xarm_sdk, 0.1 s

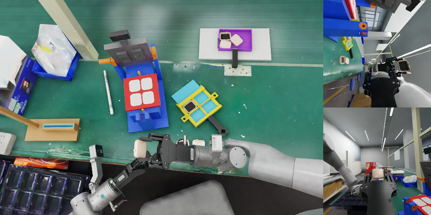R 285 11 264, 30 82 49, 94 -35 0, 44. L 282 18 166, 29 -93 23, 1 24 97, 55. Camera 142 -60 857, 37 0 -93, -31 -94 -12
right.set_servo_cartesian([285.5, 11.3, 263.7, 0.4, -60.4, -110.7])
right.set_gripper_position(531)
left.set_servo_cartesian([282.3, 17.5, 165.9, 76.9, 4.4, 16.3])
left.set_gripper_position(663)

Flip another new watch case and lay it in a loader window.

right.set_servo_cartesian([285.0, 11.6, 263.4, 0.2, -60.4, -110.5])
right.set_gripper_position(365)
left.set_servo_cartesian([267.3, 49.0, 176.0, 70.7, 15.5, 19.8])
left.set_gripper_position(674)
